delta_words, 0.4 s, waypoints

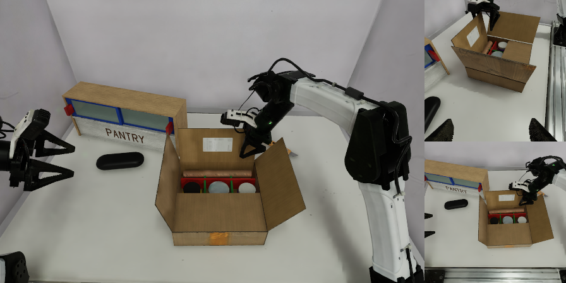R 104 534 573, -48 88 1, -10 -5 -99, 74. L -294 402 379, 86 42 30, 33 -1 -94, 74. Camera 678, 1 67 74, 100 -2 0

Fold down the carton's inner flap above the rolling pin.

R left 41 up 25 near 52 tipaway 2 tipright 8 open 1 L tipaway 0 open 1
